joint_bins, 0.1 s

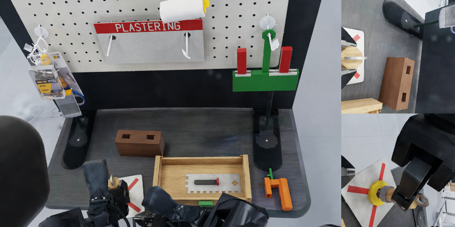R joints -28 -33 81 -75 -31 -7 16, 357 5 30, 25 82 -52, 96 -29 0, 0. L joints -16 27 -67 -96 60 2 71, 419 74 86, 77 16 -61, 21 -98 0, 32. Camera 9 -202 883, 63 14 -76, 8 -99 -12

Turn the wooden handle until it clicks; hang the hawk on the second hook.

128 129 128 129 128 128 129 0 128 128 128 128 128 128 128 43
